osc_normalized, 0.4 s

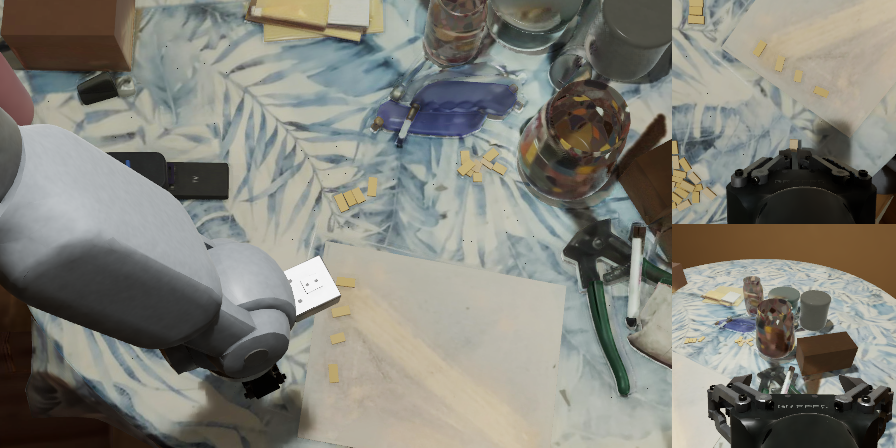R 306 -330 186, 80 23 -56, 28 -96 1, 102. L 277 117 48, 0 1 -100, -88 -47 0, 8. Camera 136 31 1041, 29 0 -96, 1 -100 0

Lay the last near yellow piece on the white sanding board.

[0.000, 0.000, 0.000, 0.000, 0.000, 0.000, -1.00, -0.125, -0.256, -0.021, 0.000, 0.000, 0.000, 1.00]
